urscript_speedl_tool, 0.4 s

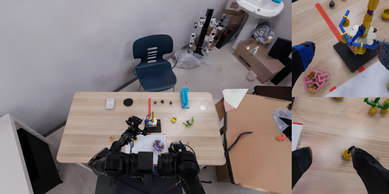R 193 1177 352, 6 47 88, 99 -17 2, 45. L -40 1063 468, 44 49 75, 85 6 -53, 79. Camera 1249, -1 85 53, 100 2 0

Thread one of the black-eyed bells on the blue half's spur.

speedl(in_tool([-0.037, 0.039, -0.005, -0.23, -0.41, 0.49]), a=5) # right
rq_move(132) # right
speedl(in_tool([0.000, 0.000, 0.000, 0.00, 0.00, 0.00]), a=5) # left
rq_move(31) # left
